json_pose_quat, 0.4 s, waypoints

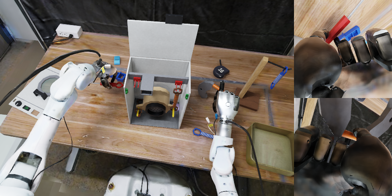R 612 -256 135, 92 9 -39, -40 29 -87, 12, tips 7 -146 239, 7 -166 238, 13 -140 144, 30 -147 140, 45 -146 123. L 596 235 100, 1 3 -100, 100 7 1, 15, tips -36 147 235, -38 172 236, -17 145 148, 0 152 138, 18 158 127. Camera 38 -11 887, 54 7 -84, 14 -99 0
{"right": {"position": [0.612, -0.256, 0.135], "rotation": [0.465, -0.515, 0.655, -0.299], "gripper": 0.012, "thumb": [0.007, -0.146, 0.239], "index": [0.007, -0.166, 0.238], "middle": [0.013, -0.140, 0.144], "ring": [0.030, -0.147, 0.140], "little": [0.045, -0.146, 0.123]}, "left": {"position": [0.596, 0.235, 0.100], "rotation": [0.006, -0.682, -0.731, -0.015], "gripper": 0.015, "thumb": [-0.036, 0.147, 0.235], "index": [-0.038, 0.172, 0.236], "middle": [-0.017, 0.145, 0.148], "ring": [0.000, 0.152, 0.138], "little": [0.018, 0.158, 0.127]}}

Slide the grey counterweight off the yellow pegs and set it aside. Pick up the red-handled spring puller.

{"right": {"position": [0.611, -0.256, 0.133], "rotation": [0.467, -0.517, 0.654, -0.296], "gripper": 0.036, "thumb": [0.003, -0.137, 0.243], "index": [0.004, -0.176, 0.243]}, "left": {"position": [0.588, 0.233, 0.122], "rotation": [-0.036, -0.695, -0.719, 0.002], "gripper": 0.000, "index": [-0.038, 0.171, 0.236]}}
